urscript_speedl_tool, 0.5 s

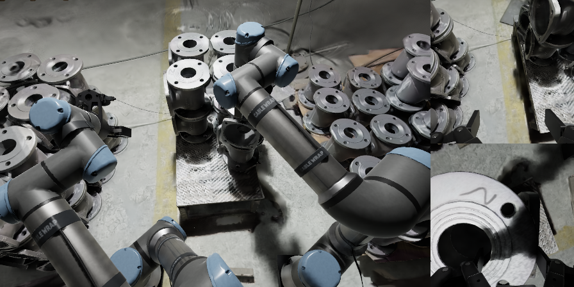R 89 678 600, 0 100 0, -28 0 -96, 73. L -341 646 473, 1 88 48, 100 1 -2, 88. Camera 1069, -1 83 56, 100 1 0

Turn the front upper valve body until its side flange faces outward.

speedl(in_tool([0.033, 0.004, -0.001, 0.00, 0.00, -0.68]), a=5) # right
rq_move(45) # right
speedl(in_tool([0.000, 0.000, 0.000, 0.00, 0.00, 0.00]), a=5) # left
rq_move(0) # left
